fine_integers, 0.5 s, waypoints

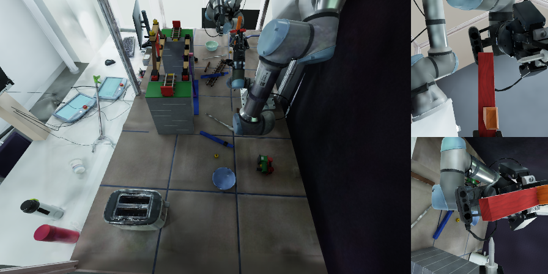R 334 -59 477, -10 91 -41, -20 38 90, 14. L 222 -7 507, 2 -75 66, 90 30 31, 20. Camera 384 1118 1019, 2 -57 -82, -100 -5 1
33392,-5926,47715,-3536,25868,16941,1366,22246,-655,50708,7403,4931,-10457,1962

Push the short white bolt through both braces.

29096,-2798,52419,-6562,23726,18401,16,22229,-654,50708,7402,4933,-10464,8
